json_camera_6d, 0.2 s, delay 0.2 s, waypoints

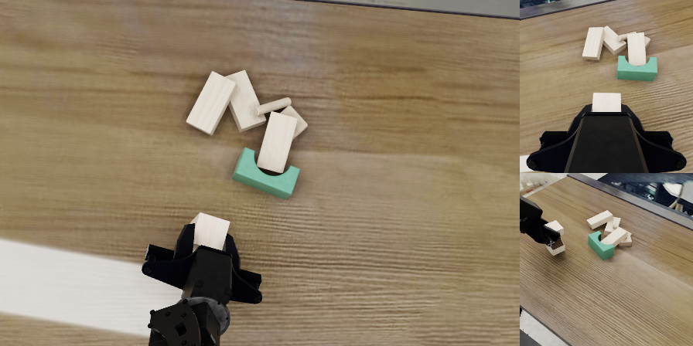R -48 65 664, -2 -49 87, 94 28 18, 28. Camera 725, 19 -23 -95
{"arm": {"position": [-0.048, 0.065, 0.664], "rotation": [0.336, -0.824, -0.456, 0.941, 0.283, 0.183], "gripper": 0.028}}

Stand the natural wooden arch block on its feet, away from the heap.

{"arm": {"position": [-0.048, 0.071, 0.675], "rotation": [0.307, -0.824, -0.477, 0.952, 0.261, 0.161], "gripper": 0.016}}
